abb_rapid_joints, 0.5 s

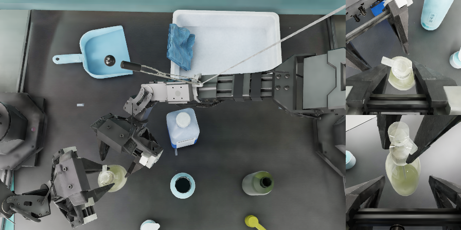R joints -5 43 -19 62 55 -95, -89 145 84, -68 43 -59, 54 84 -2, 64. L joints -45 -9 46 59 51 -106, -121 155 123, 28 -66 -70, -93 -38 -1, 30. Camera -160 5 803, 26 1 -97, 2 -100 -1
T_ROB_R: MoveAbsJ [-4.9,42.8,-18.5,62.0,55.4,-95.2], vmax, fine, tool0;
T_ROB_R: g_MoveTo 64.1;
T_ROB_L: MoveAbsJ [-45.1,-9.1,46.1,59.0,50.8,-105.5], vmax, fine, tool0;
T_ROB_L: g_MoveTo 30.0;

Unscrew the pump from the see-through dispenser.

T_ROB_R: MoveAbsJ [-2.9,45.7,-21.2,62.4,53.8,-94.8], vmax, fine, tool0;
T_ROB_R: g_MoveTo 64.6;
T_ROB_L: MoveAbsJ [-45.6,-9.1,46.3,58.3,50.6,-105.4], vmax, fine, tool0;
T_ROB_L: g_MoveTo 14.0;
